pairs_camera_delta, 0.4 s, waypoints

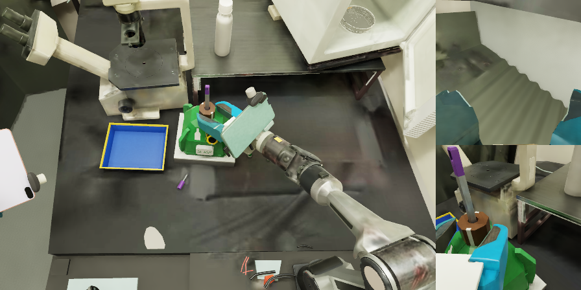R -20 -86 787, -66 -51 55, 74 -58 35, 49. L -531 81 690, -40 -3 91, 20 97 12, 25. Camera 846, 5 -45 -89

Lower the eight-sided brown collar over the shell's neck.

R: position x=-5 y=-4 z=+3 rotation rx=+0.1 ry=+0.0 rz=+0.1 grip=+2 | L: position x=+1 y=+0 z=+0 rotation rx=-0.2 ry=-0.1 rz=-0.1 grip=+1
